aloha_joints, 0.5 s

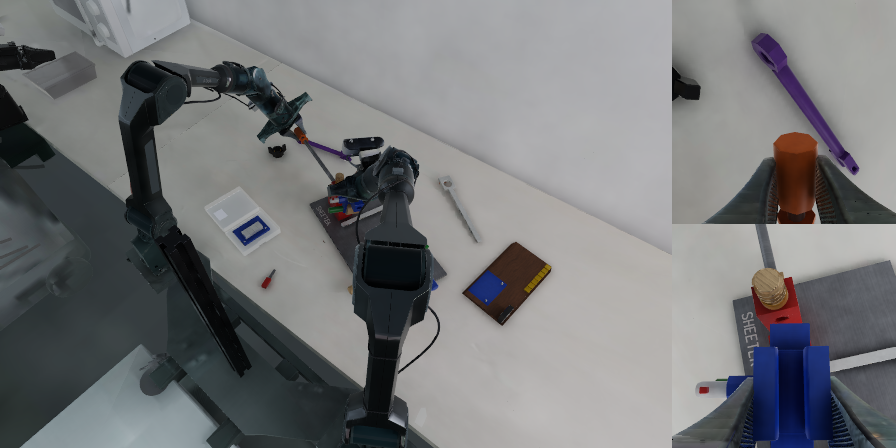R joints 34 111 -84 28 46 -36, 347 28 155, 18 51 -84, 85 -52 -13, 34. L joints 12 108 -69 -28 34 -42, 441 309 93, 43 -19 -88, 84 -28 47, 21. Camera -153 -356 907, 44 39 -81, 67 -75 0
[0.216, 1.880, -1.204, -0.481, 0.586, -0.741, 0.22, 0.597, 1.943, -1.474, 0.488, 0.795, -0.626, 0.34]

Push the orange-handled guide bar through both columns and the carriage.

[0.216, 1.880, -1.204, -0.481, 0.586, -0.741, 0.00, 0.630, 2.019, -1.497, 0.443, 0.759, -0.809, 0.00]
